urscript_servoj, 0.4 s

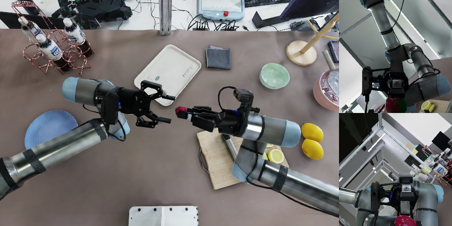R joints 29 -66 85 25 98 68, 402 -61 303, 21 98 1, 64 -14 -75, 31. L joints -37 -140 -56 -223 -125 11, 412 -28 299, -22 -98 -1, -73 17 -66, 69. Camera 212 -14 816, 35 -2 -94, -1 -100 1
servoj([0.5143, -1.1444, 1.4862, 0.4310, 1.7092, 1.1805]) # right
rq_move(166) # right
servoj([-0.6518, -2.4458, -0.9692, -3.8958, -2.1842, 0.1967]) # left
rq_move(55) # left

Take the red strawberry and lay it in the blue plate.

rq_move(255) # right
servoj([-0.6277, -2.4672, -0.9799, -3.8515, -2.1717, 0.2221]) # left
rq_move(56) # left
